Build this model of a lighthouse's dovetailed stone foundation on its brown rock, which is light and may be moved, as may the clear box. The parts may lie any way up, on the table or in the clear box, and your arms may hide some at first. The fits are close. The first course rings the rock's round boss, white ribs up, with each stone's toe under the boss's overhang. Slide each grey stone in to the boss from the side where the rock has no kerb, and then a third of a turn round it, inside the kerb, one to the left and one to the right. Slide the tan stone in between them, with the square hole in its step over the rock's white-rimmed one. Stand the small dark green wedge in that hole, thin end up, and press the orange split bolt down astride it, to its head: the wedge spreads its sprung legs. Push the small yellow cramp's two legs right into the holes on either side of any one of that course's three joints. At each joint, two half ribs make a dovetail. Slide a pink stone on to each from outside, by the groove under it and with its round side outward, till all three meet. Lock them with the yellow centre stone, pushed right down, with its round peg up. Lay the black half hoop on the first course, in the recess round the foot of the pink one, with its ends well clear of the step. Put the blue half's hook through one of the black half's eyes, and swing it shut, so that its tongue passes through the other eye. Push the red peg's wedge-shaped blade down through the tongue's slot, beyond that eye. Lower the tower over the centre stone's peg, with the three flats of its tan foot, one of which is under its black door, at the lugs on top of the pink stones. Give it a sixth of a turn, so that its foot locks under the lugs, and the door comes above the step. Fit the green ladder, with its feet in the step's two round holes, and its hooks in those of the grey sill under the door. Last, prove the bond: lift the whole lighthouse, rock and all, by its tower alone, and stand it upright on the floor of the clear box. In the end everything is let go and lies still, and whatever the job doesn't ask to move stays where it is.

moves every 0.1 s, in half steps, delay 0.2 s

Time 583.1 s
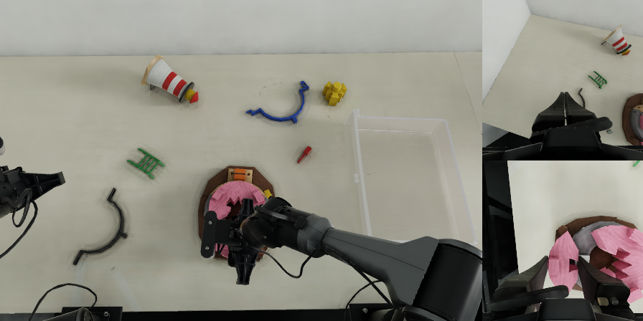C565 R496693290474596495503505600050 L406652312485583554596499528000

R490498502
R490498502
R490498502
R490498502
R490498502
R490498502
R490498502
R490498502
R490498502
R490498502
R490498502
R490498502
R490498502
R490498502
R492498506500502503490
R492498509
R494498510
R494498510
R495498509
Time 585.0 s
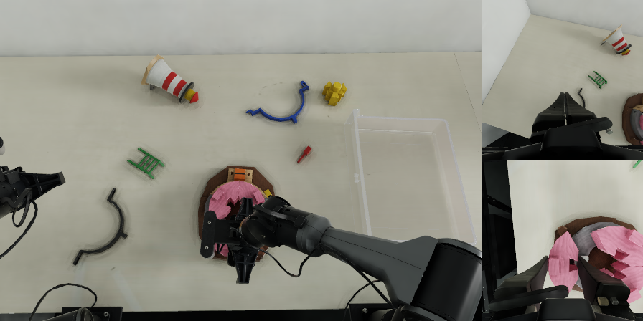C565 R496693291474597496502505600050 L406652312485583554596499528000

R495498509
R496498507
R496498507
R496498505
R496498502
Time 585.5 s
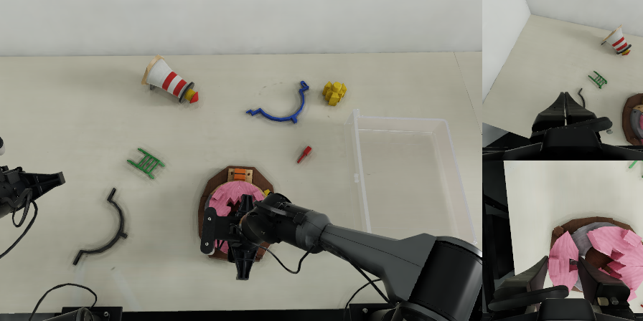C565 R496693292474597496502505600050 L406652312485583554596499528000

R496498502
R494498500
R494498500
R496498502
R496498502
R496498499
R494498500
R496498502
R497498500
R497498500
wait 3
R497500500502500501514
hold
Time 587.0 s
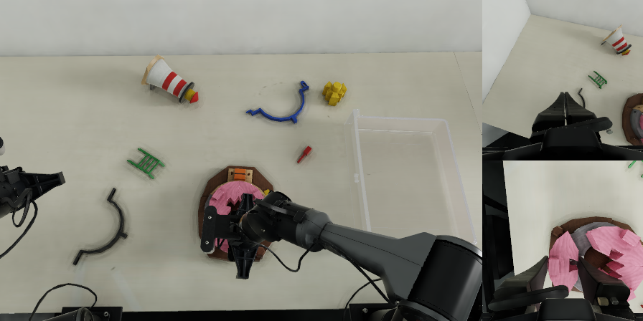C565 R496693293474596496503505600050 L406652312485583554596499528000

R497498500500502500496
R497492497500500500490
R498492496500500500495
R498492496
R498492496
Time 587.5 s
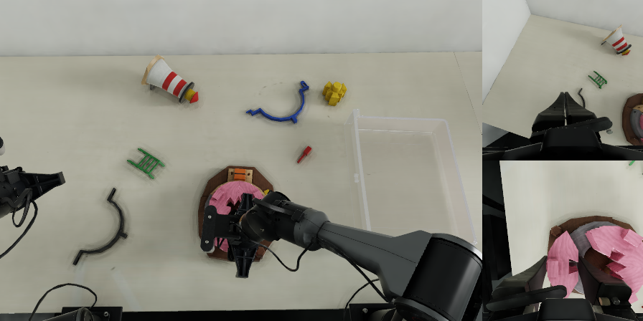C565 R496695293474597496503505600052 L406652312485583554596499528000

R497492497
R497494497
R498496499
R499498510
R500498521
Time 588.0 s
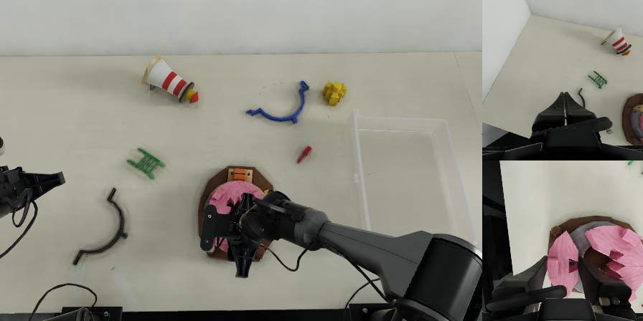C565 R496694293474597496504505600052 L406652312485583554596499528000

R501500527
R504504529499500502500
R505508522
R504508520
R503508518
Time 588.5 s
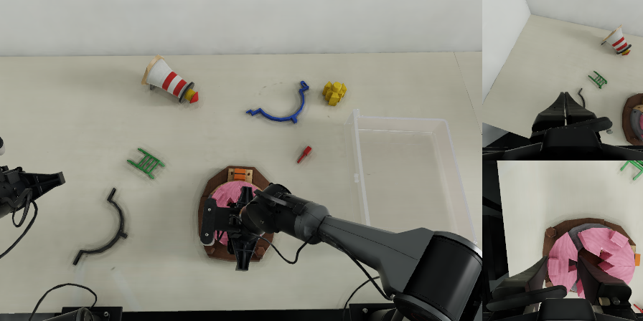C565 R496693297474596497502504600052 L406652312485583554596499528000

R503508518
R503508518
R503508518
R501508514
R501506508
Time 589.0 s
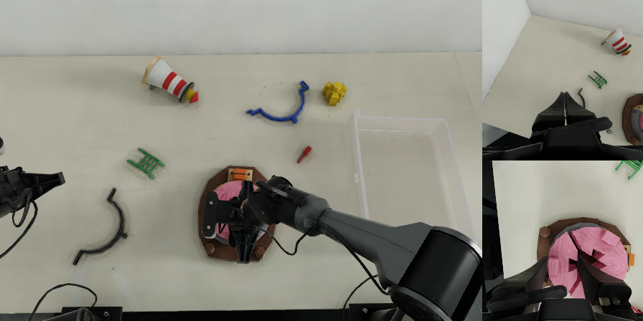C565 R496693300473596497502504600052 L406652312485583554596499528000

R502506504
R502508504
R502508504
R502508504
R502506501
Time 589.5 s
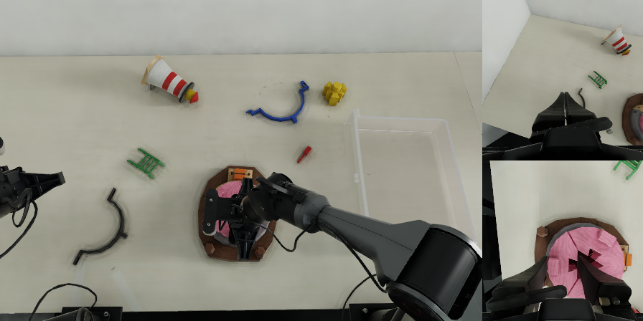C565 R496693301474596496503505600052 L406652312485583554596499528000

hold
hold
hold
R500500500502500501507
R500500500502500501507
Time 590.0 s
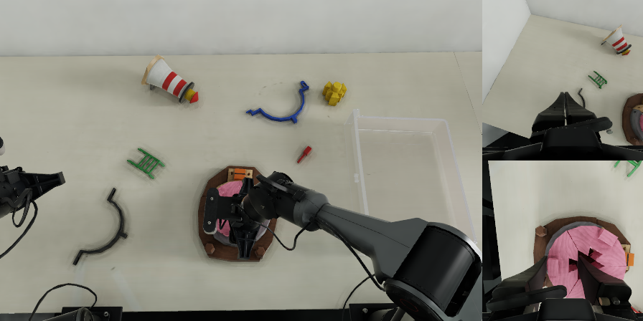C565 R496694301474596496503505600054 L406652312485583554596499528000

hold
hold
hold
hold
hold
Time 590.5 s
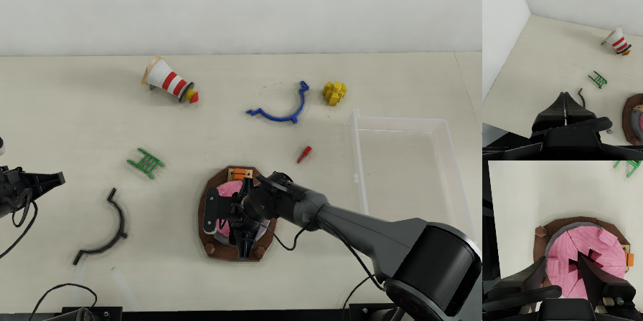C565 R496694302473596496503505600058 L406652312485583554596499528000

hold
R503482500
R508464499
R515452505500502500500
R517448511500504500500
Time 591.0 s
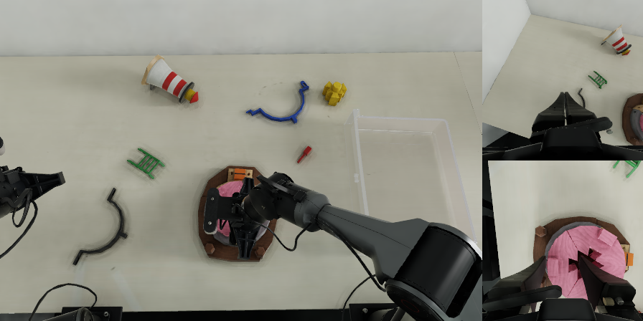C565 R496692302472596497503504600058 L406652312485583554596499528000

R518448534500512500500
R520452554500518500500
R524460573502524501500
R527466579503526503500
R529472580502528501500
